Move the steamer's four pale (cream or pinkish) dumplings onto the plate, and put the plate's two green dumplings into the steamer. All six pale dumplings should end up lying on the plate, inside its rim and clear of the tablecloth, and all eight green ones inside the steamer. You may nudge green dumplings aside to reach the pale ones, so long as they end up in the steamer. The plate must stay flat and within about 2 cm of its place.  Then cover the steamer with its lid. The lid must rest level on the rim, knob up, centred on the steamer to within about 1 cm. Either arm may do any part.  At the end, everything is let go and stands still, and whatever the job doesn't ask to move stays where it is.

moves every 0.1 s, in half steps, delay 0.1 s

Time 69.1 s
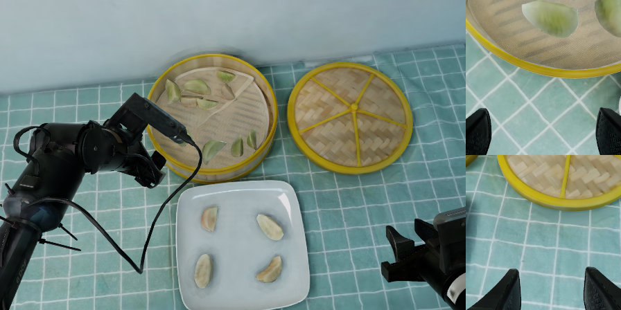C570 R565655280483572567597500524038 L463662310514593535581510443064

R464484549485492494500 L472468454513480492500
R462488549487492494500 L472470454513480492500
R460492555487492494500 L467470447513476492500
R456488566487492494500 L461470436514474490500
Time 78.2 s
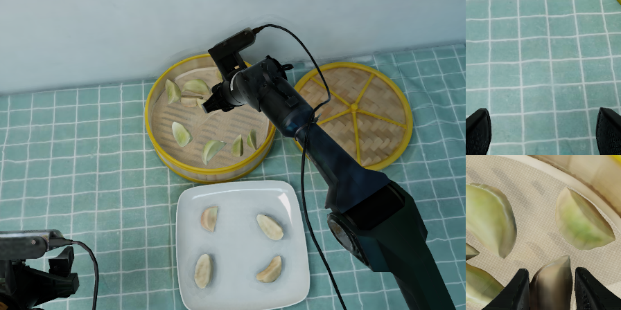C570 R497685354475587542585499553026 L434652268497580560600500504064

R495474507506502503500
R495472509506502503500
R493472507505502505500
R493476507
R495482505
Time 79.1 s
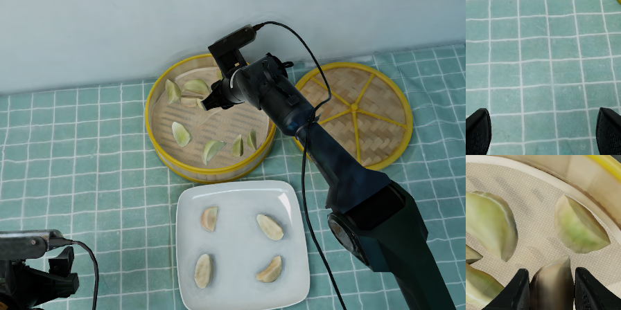C570 R497682355474587543585499553026 L434652268497580560600500504064

R498496502
hold
hold
R500504498
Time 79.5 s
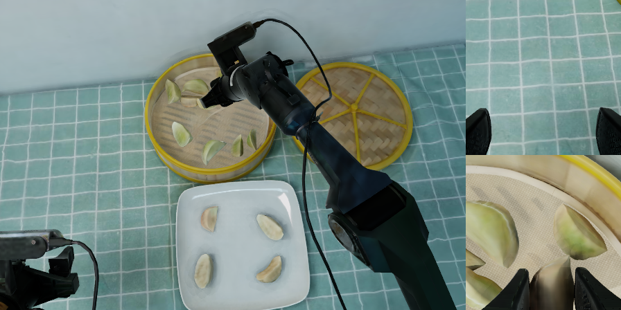C570 R497681355473586544585499553026 L434652268497580560600500504064

R500506498
R500504498
R500504498
R500504498
R500504498
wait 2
R503472490
R507440483498498498500
R509412453496496497500
R510398429496494497500
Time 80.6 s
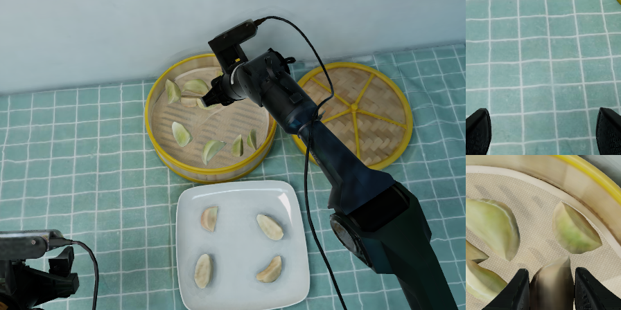C570 R498677354474586543585499553026 L434652268497580560600500504064

R505420412498492500500
R501454407498490500500
R499478411498490500500
R499490441500492500500
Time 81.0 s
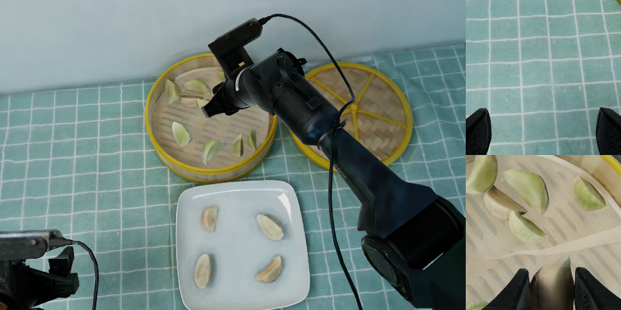C570 R499664340473587540583499556026 L434652268497580560600500504064

R498492443500492500500
R498496433502490500500
R499498421500490500500
R497496441502492500500
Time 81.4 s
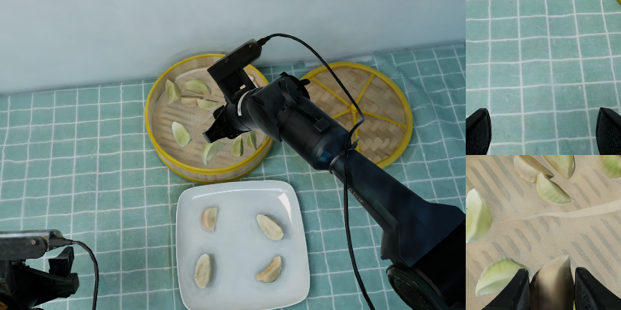C570 R499663328472588538580499560026 L434652268497580560600500504064

R497500441502492500500
R498506433502490500500
R499510421500488500500
R497506441500490502500
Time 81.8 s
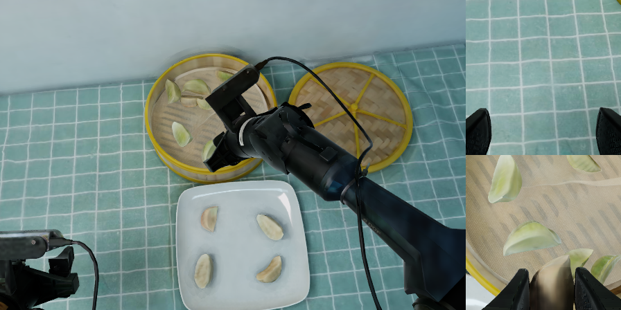C570 R499663316471589536576499565026 L434652268497580560600500504064

R497510441500490502500
R498516433500488500500
R497522421500488500500
R495516441500490502500
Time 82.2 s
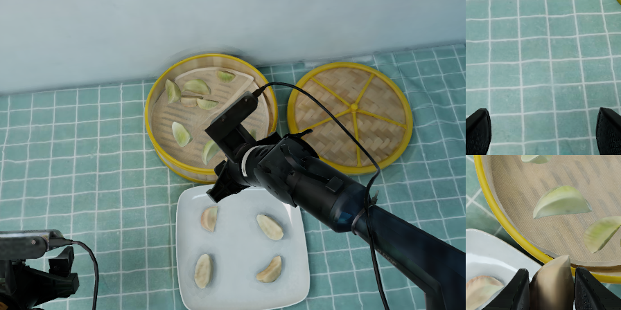C570 R499665305469589533572499570026 L434652268497580560600500504064

R496522445500490502500
R499530441500488500500
R500540431500488500500
R498530447500490500500
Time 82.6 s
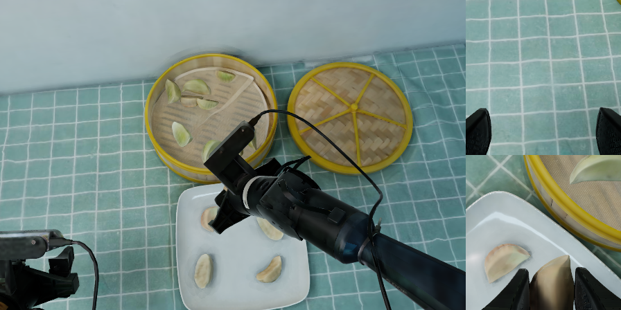C570 R499670294467589531567499574026 L434652268497580560600500504064

R498540459500492502500
R497550467500492502500
R498558469500494500500
R498556471500494500500
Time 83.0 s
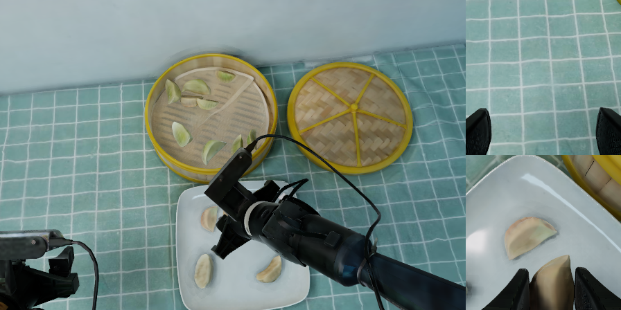C570 R499676287466589529563499578027 L434652268497580560600500504064

R499540480
R499536490
R501536494
R501538496
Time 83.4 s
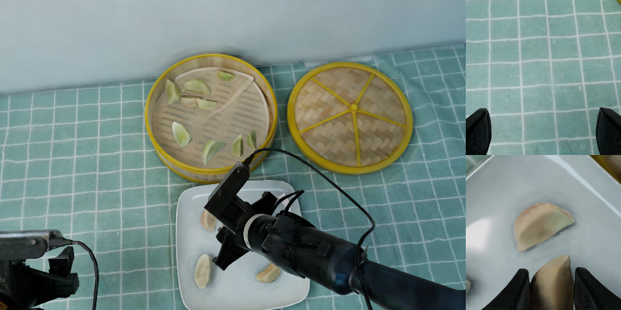C570 R499682284465589529562499579027 L434652268497580560600500504064

R503536494
R503532494
R503530494
R503528494
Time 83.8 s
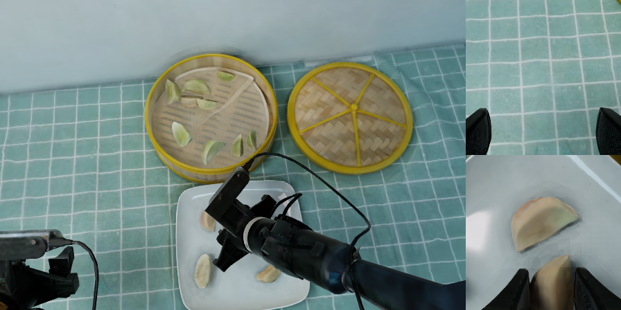C570 R499686284465589529562499579027 L434652268497580560600500504064

R503528494
R503524494
R503518496
R503514496
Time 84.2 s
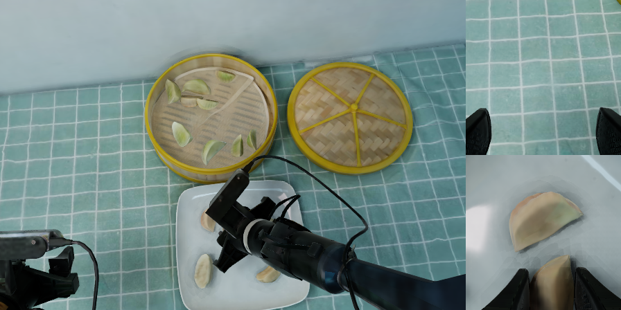C570 R499688284465589529562499579027 L434652268497580560600500504064

R503512494
R503512494
R503512496
R503510496
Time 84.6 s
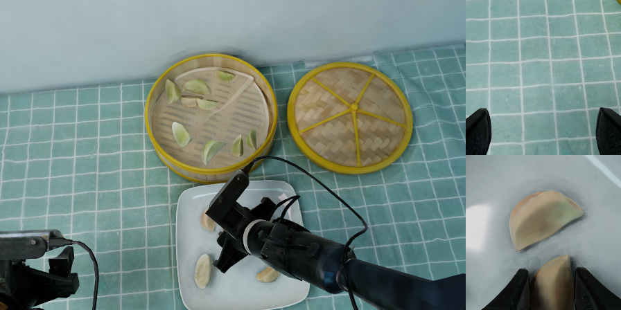C570 R499689284465589529562499579027 L434652268497580560600500504064

R502506498
hold
hold
hold
R500500500500500500514
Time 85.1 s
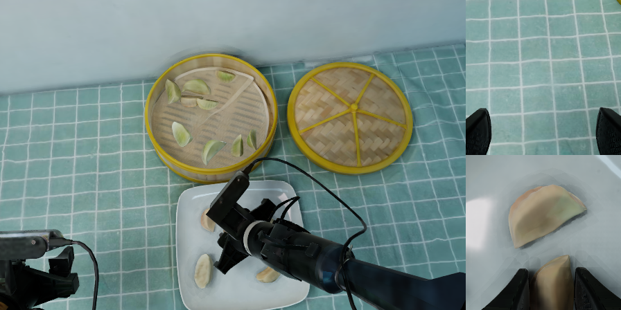C570 R499690284465589528562499579027 L434652268497580560600500504064

R500500500498500500514
R500500500498500500508
hold
hold
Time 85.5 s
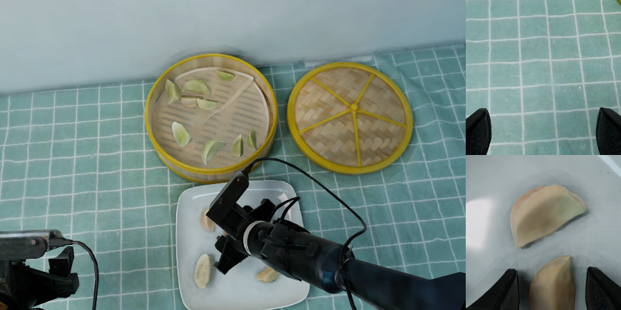C570 R499690284465589528561499579040 L434652268497580560600500504064

hold
R502456502502492500500
R501410504501484504500
R500376526505476509500
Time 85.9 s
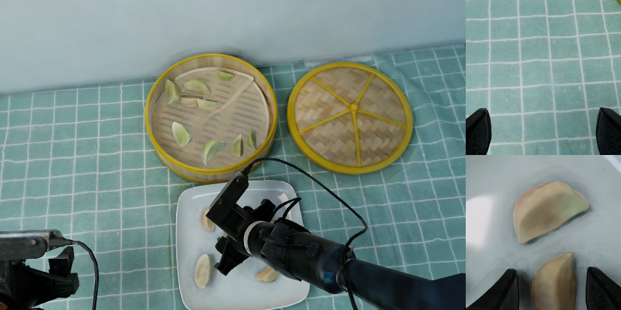C570 R500688283465590526559499581040 L434652268497580560600500504064

R495362548508470515500
R497392564508474515500
R499424573508478515500
R501446579508482513500
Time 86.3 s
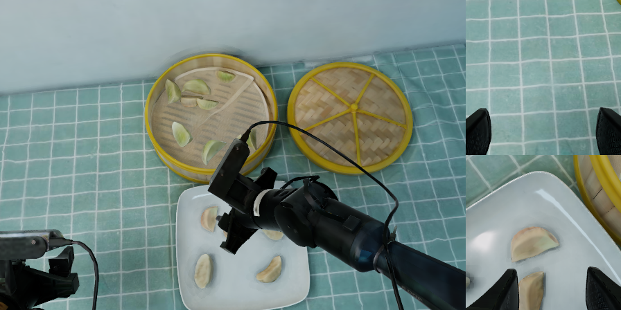C570 R499670291455586523547501588040 L434652268497580560600500504064

R500466557507488509500
R498480558507488507500
R498486568507488509500
R500486585508484511500
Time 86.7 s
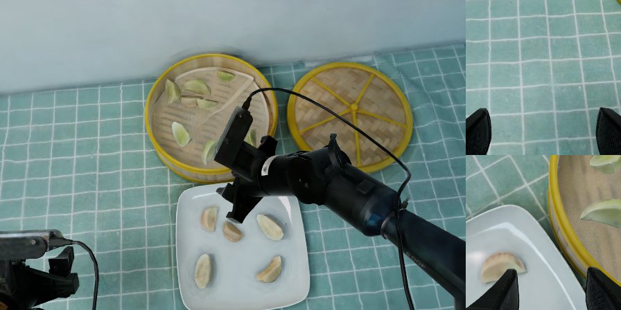C570 R498665302449583522540500592040 L434652268497580560600500504064

R501486563507490509500
R499490563509488509500
R496492570511486510500
R498494585514482512500
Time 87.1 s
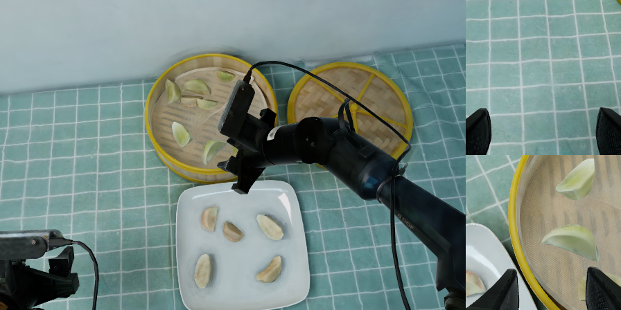C570 R498665313443579522534499594040 L434652268497580560600500504064

R501494563511488510500
R499496561511486510500
R494498568513484510500
R495498576515482510500
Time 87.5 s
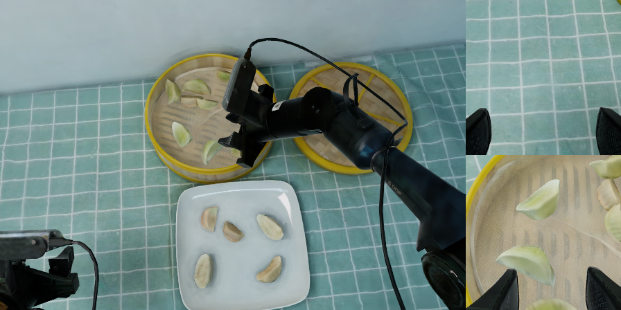C570 R498666325437575522527494596040 L434652268497580560600500504064

R497498560511486508500
R495500548509488507500
R490500539507490507500
R489502535507490507500
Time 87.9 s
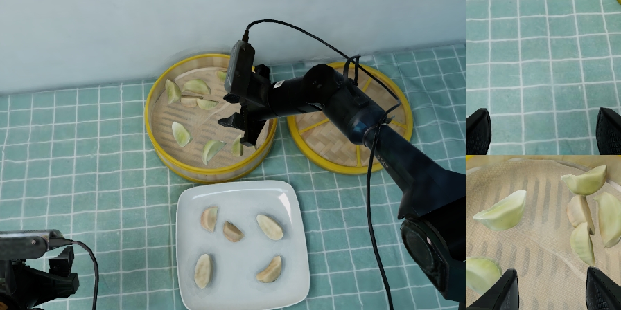C570 R497668335433571521519489597040 L434652268497580560600500504064

R491500531507492507500
R494498525505494505500
R495494521505494505500
R495492519503494505500
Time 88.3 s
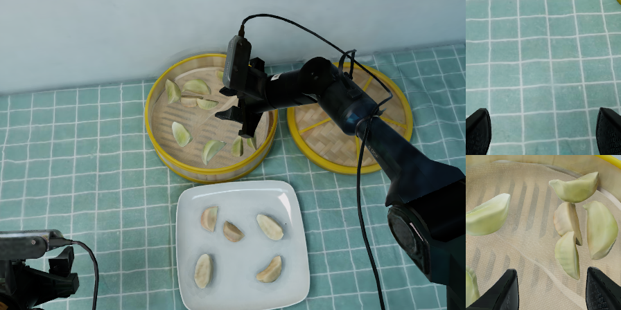C570 R495671340430569520515487598040 L434652268497580560600500504064

R495494518503494505500
R497494518503496505500
R498494516503496505500
R499490510
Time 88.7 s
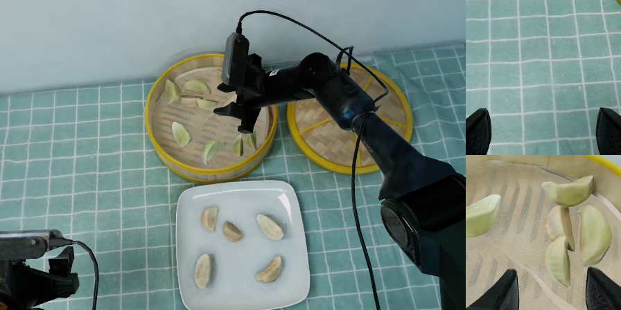C570 R494672343429567520513485598040 L434652268497580560600500504064

R499488506
R501486504
R501486504
R502486502
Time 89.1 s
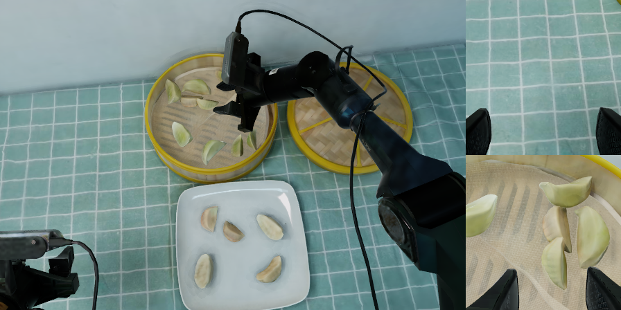C570 R494672343428567519512485598040 L434652268497580560600500504064

R502486502
R502488502
R500490502
R500492502
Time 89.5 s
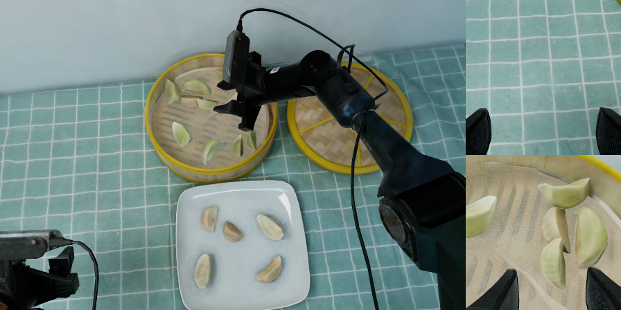C570 R494672344428567519512485598040 L434652268497580560600500504064

R500494500
R500496500
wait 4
R477516507502500500496
R456534512
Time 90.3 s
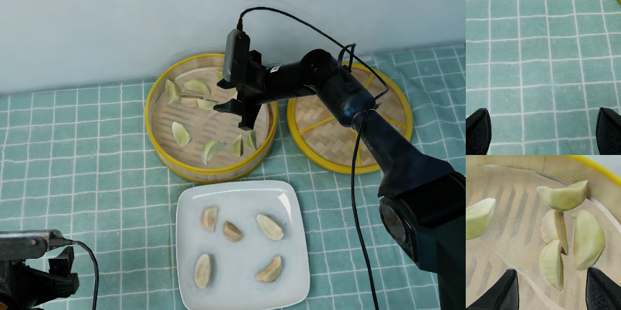C570 R494671344428566520512484598039 L434652268497580560600500504064

R443550514502500502500
R453550505
R461546506
R462538509
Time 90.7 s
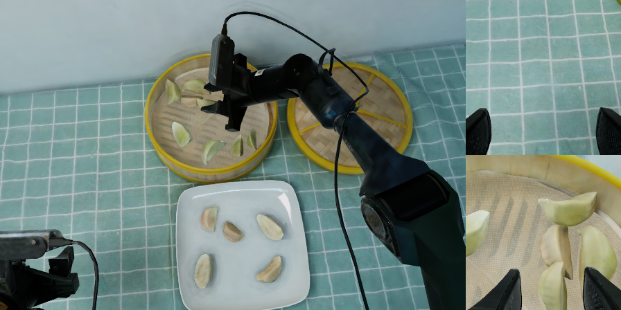C570 R487676345426565519510483598037 L434652268497580560600500504064

R468532511
R473534508
R477532507
R479530505
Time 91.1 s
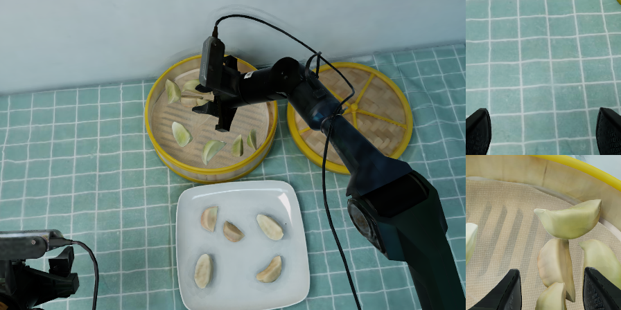C570 R483679347426564519511484598037 L434652268497580560600500504064

R481528505
R483526504
R484526502
R484526500
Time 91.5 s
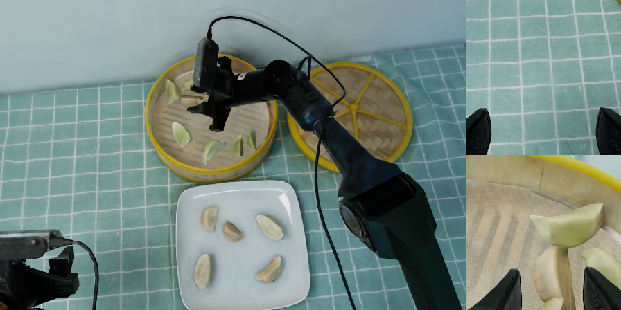C570 R480682348426564520512483598037 L434652268497580560600500504064

R488524498
R493520495
R495518495
R497516495
